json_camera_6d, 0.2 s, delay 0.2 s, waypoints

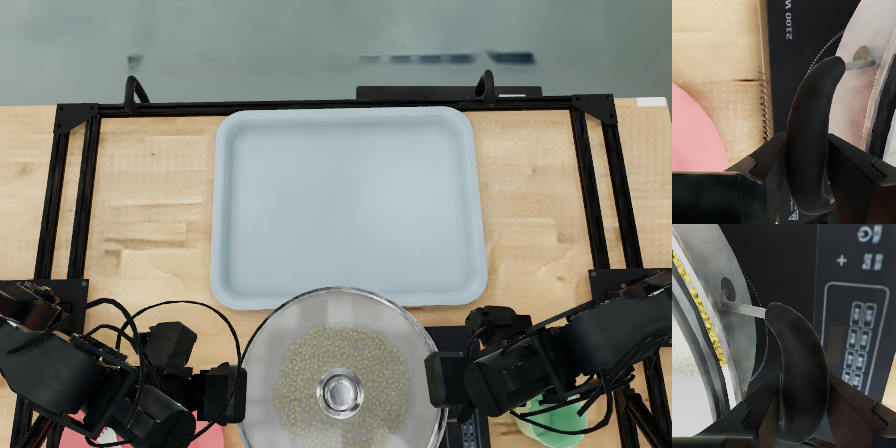R 173 225 786, -35 46 82, 93 10 35, 20. L -155 228 785, 49 26 83, 87 -14 -47, 19. Camera 972, 0 -31 -95
{"right": {"position": [0.173, 0.225, 0.786], "rotation": [-0.078, -0.883, 0.462, 0.932, 0.100, 0.349], "gripper": 0.020}, "left": {"position": [-0.155, 0.228, 0.785], "rotation": [0.005, -0.957, 0.291, 0.873, -0.137, -0.467], "gripper": 0.019}}

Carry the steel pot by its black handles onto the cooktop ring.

{"right": {"position": [0.169, 0.253, 0.779], "rotation": [-0.071, -0.864, 0.499, 0.935, 0.117, 0.336], "gripper": 0.000}, "left": {"position": [-0.159, 0.256, 0.778], "rotation": [0.006, -0.947, 0.321, 0.874, -0.152, -0.462], "gripper": 0.000}}
